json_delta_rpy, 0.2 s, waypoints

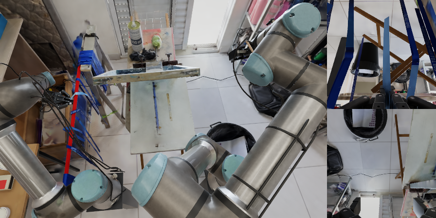R 370 -347 431, 47 0 -88, 1 100 0, 88. L 522 503 9, -4 -86 -51, 100 -4 0, 8. Camera -133 -7 989, 49 -2 -87, -9 -100 -3

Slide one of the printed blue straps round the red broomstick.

{"left": {"position": {"x": -0.2, "y": -2.2, "z": -50.3}, "rotation": {"roll": -2.7, "pitch": 0.2, "yaw": -4.7}, "grip": 0.00}}
